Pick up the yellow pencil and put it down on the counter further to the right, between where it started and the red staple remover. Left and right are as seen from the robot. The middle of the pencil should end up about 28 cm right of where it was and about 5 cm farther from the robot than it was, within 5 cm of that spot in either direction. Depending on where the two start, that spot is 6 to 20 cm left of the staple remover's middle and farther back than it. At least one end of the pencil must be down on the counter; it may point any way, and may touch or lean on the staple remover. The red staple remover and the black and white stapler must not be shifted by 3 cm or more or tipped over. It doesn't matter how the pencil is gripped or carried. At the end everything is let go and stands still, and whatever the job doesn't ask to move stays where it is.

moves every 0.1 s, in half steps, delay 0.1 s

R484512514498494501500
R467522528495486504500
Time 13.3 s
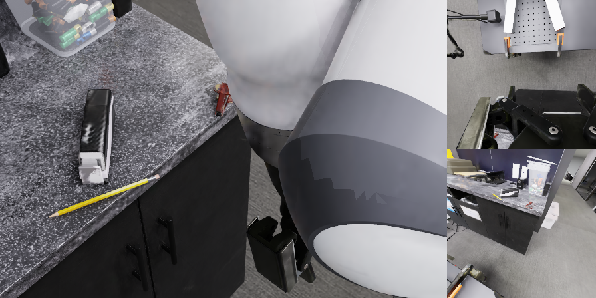C550 R528623322525596510434524429089e619553265

R439542555491474505500
R417556577488464508500
R395566600486456509500
R379572614486452509500
R370572621486448509500
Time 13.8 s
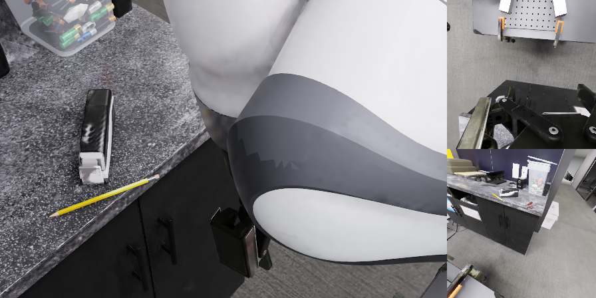C550 R516632332518598509447517417089e611552272

R365570625488446508500
R364568627489446510476
R362566628489444512476
R362566628491444511478
R362568628492444513488
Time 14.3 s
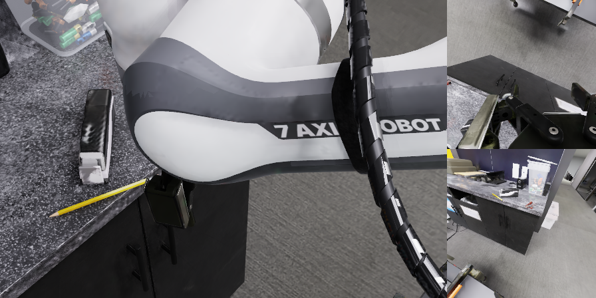C550 R493646352508600506475508403072e592557290

R360570627494444513500
R360574627494444515500
R359580625496444514500
R358584623497444516500
R370588613497448516500
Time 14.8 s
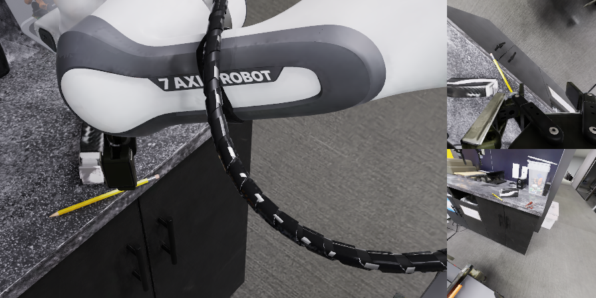C550 R471660372498600503509503400064e574571309

R377590602499452515500
R402580583500460513500
R420570563500468513500
R443554543501474510500
R460538531501480508500
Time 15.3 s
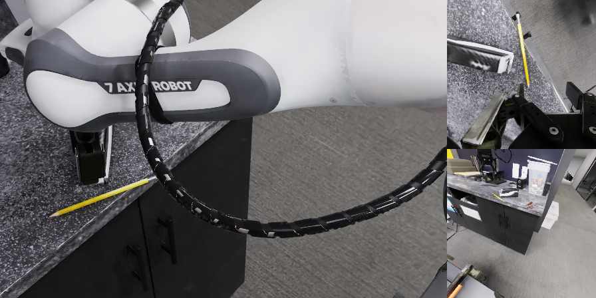C550 R454677386490600500534504406064e561591321

R474518522502486506500
R482504517502490506500
R490496514501494504500
R493494511
R495496510
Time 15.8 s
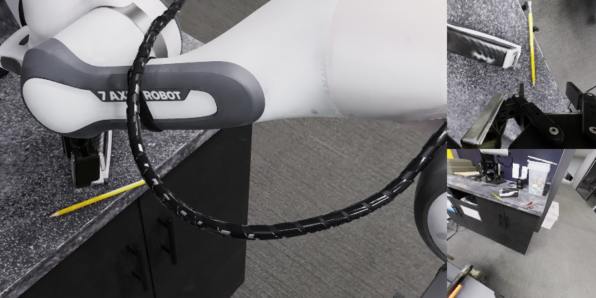C550 R450681388488599500539504408064e559597324

R497500510
R498502507
R499502504
hold
hold
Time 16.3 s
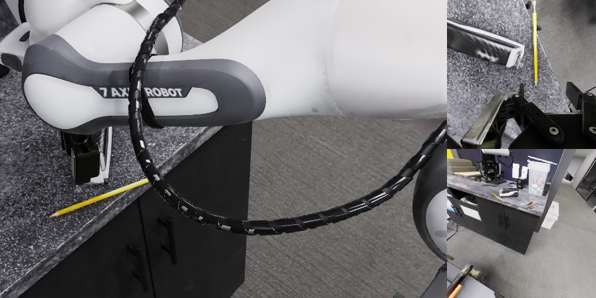C550 R450681389487599500540505409064e559598324

hold
hold
hold
hold
R497514499500500500476
R492530496500498500476
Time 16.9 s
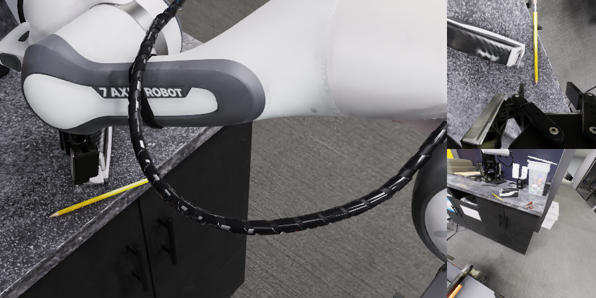C550 R449681389487599500540505409063e559599325

R481550494499496503479
R470562493498494505489
R460570495499494509500
R454572495499494511500
R456572496501496508500
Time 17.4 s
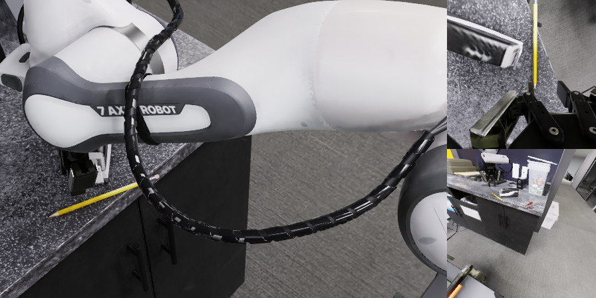C550 R447690387486599497543504410040e557603326

R461572497500496506500
R466560501502498506500
R472552503
R477538506
R480528505
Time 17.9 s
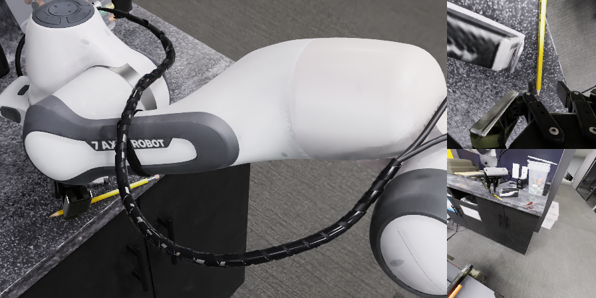C550 R443702386484599496544504410040e554612327

R483518506
R485512505
R487510505
R489510504
R491510503
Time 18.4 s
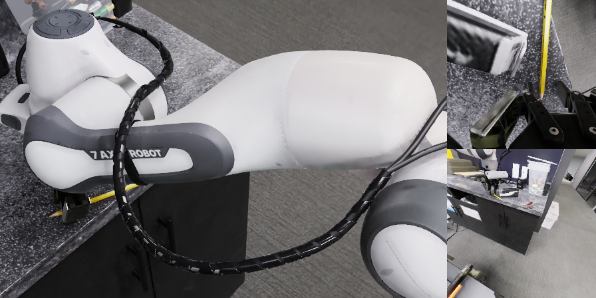C550 R441705386483599496544504410040e553615327

R491510503
R490512501
R490514501
R490516501
R492520501
R492516501503500501486
R492512501503500501486
R492512501503500501463
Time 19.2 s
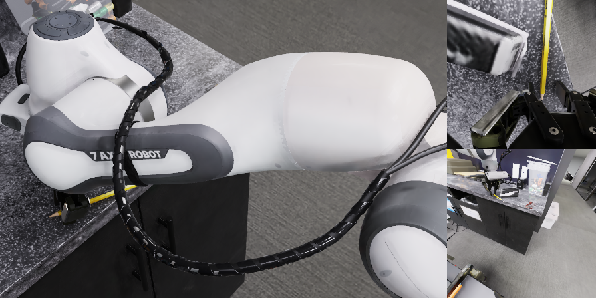C550 R441706386483598496544504410033e553616327

R494508500503500501473
R494508502503500501475
R496508501503500501482
R496508499503500501492
R496508499503500501495
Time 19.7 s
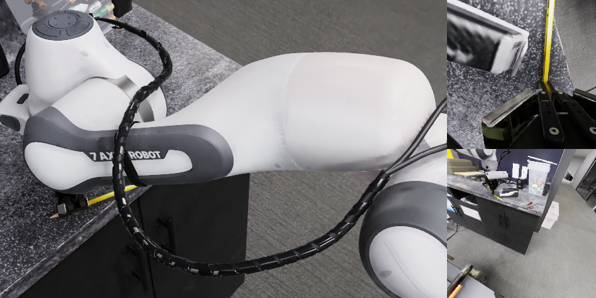C550 R441706386483599496545504411006e553616327

R496508499503500501495
R496508499503500501495
R496508499
R497508499
R499508498
R501508497
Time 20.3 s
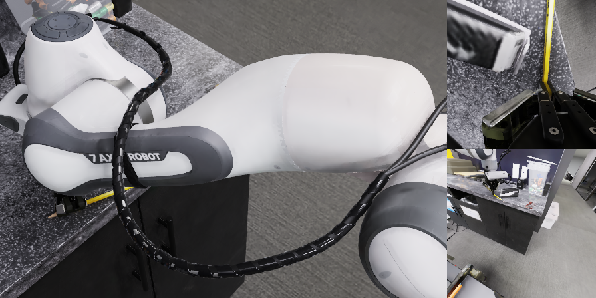C550 R440706387482598497545505411006e553616327

R502504499
R502502499
R504492499
R503484497
R503464497
R505446496
R505422496
R509404495
R512394492
R516390486
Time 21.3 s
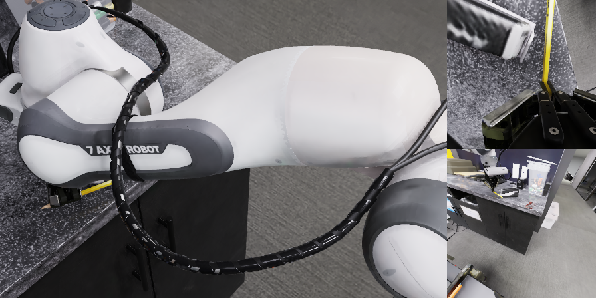C550 R439699387481598499545508411006e553613326

R518402485494502496495
R518414485494502496495
R518440485494502496495
R517460488494504496495
R517472488492504496495
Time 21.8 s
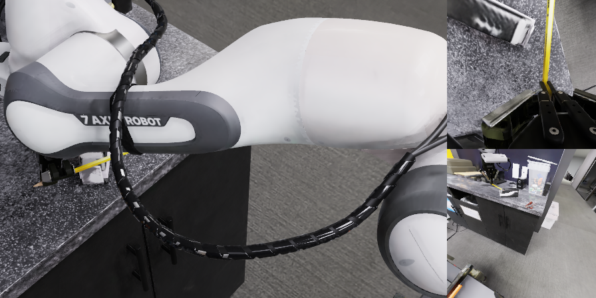C550 R439686387481598500546509412006e554608325

R517478488492504496495
R515478488492504496495
R515478488492504496495
R511476490495504498495
R508480493
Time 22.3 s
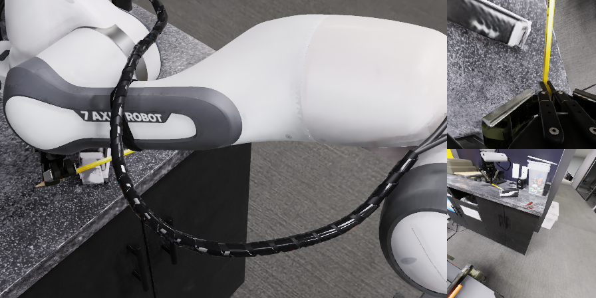C550 R440686386482598498545507411006e554607325

R504486494
R502496495
R503504497
R501508497
R502506499
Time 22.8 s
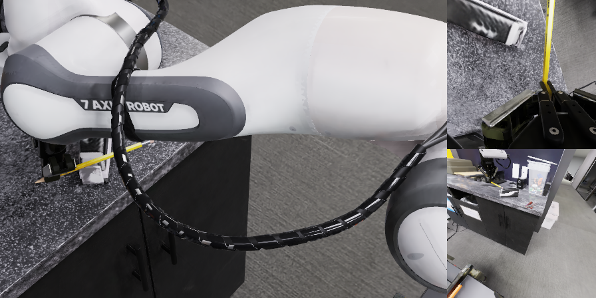C550 R441683386483598497544505411006e555605325

hold
R497498503
R497498503
R495498504
R497500503
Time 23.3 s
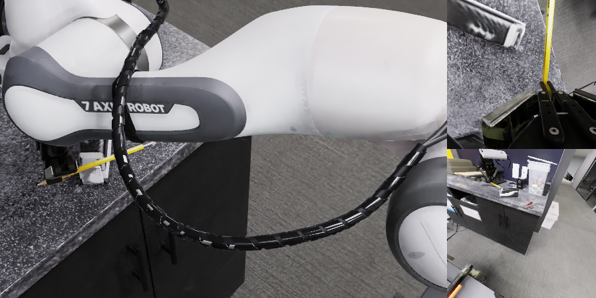C550 R441683385483599497544505411006e555605325

R496500501
hold
hold
hold
hold
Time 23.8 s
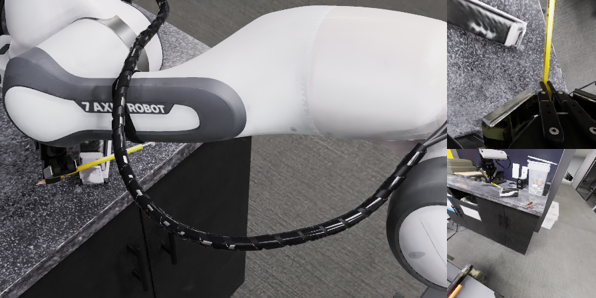C550 R441683386483598497544506411006e555605325

R510488516
R519474531
R541456562
R559442585
R578442610501488502495
R587446624504478505495
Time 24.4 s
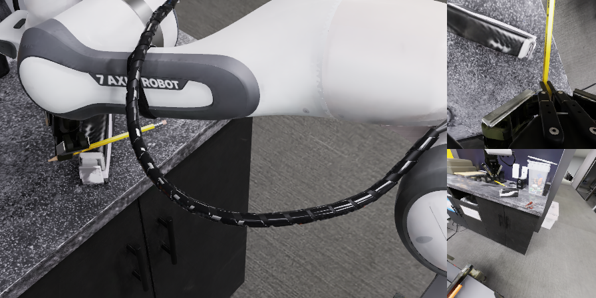C550 R446678395482598499542507410006e558604327

R592470631507470508495
R592492631510468509495
R585526625510466509495
R576550622512466511495
R561590608513466513495
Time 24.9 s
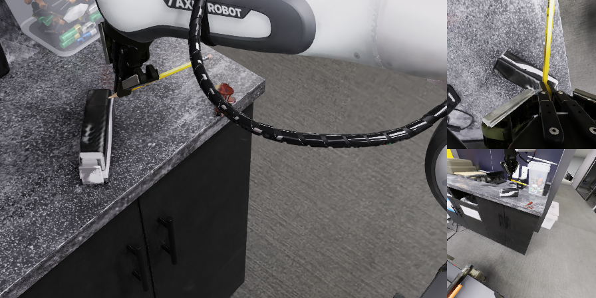C550 R466673421478597503554515417006e567603335

R549620598513466514495
R532632574513470513495
R521628554510474509495
R507606532506480506495
R496582520504486505495
